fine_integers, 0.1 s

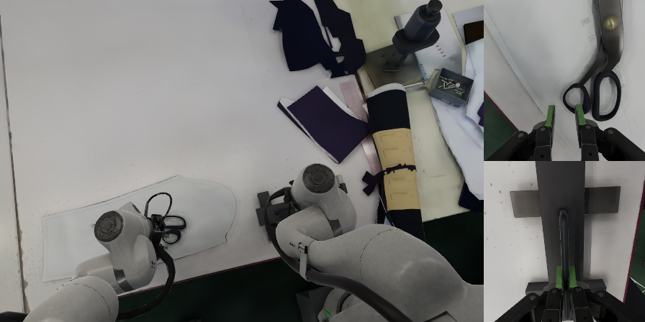R 320 -232 86, 0 -1 -100, -100 0 0, 9. L 313 179 57, -5 -15 -99, 95 -32 0, 29. Camera 161 -23 1267, 27 -6 -96, -23 -97 0
31973,-23242,8629,22144,-22149,87,938,31324,17852,5745,24686,17751,-1989,2944

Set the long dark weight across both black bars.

31870,-23057,8361,22035,-22295,45,22,31342,17866,5749,24661,17784,-1985,2905
